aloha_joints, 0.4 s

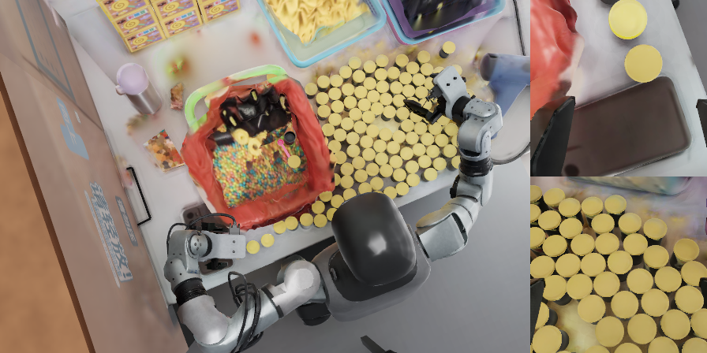R joints -30 -44 -30 -20 -10 77 80, 303 -270 170, 70 34 -62, 38 -92 -8, 82. L joints -103 122 -114 -10 -23 -34 -77, 124 260 113, -17 -36 -92, -93 38 2, 65. Camera 84 178 1325, 13 -5 -99, -34 -94 0
[-1.790, 2.129, -1.989, -0.169, -0.400, -0.594, -1.335, 0.79, -0.515, -0.773, -0.523, -0.356, -0.170, 1.350, 1.392, 1.00]

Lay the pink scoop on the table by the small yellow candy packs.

[-1.792, 2.133, -1.982, -0.173, -0.411, -0.587, -1.335, 0.80, -0.515, -0.773, -0.523, -0.356, -0.170, 1.350, 1.392, 1.00]
